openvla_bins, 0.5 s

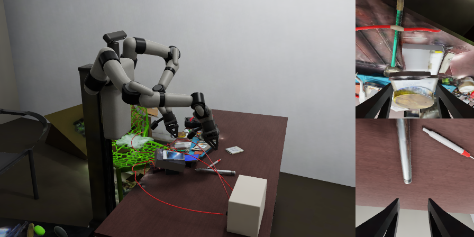R 177 130 1661, 34 90 26, 17 -33 93, 34. L -14 83 1918, 33 87 37, -13 -35 93, 50. Camera 823, 0 -94 -34

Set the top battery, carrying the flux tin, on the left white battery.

128 128 128 128 128 128 101 174 103 112 127 107 121 29
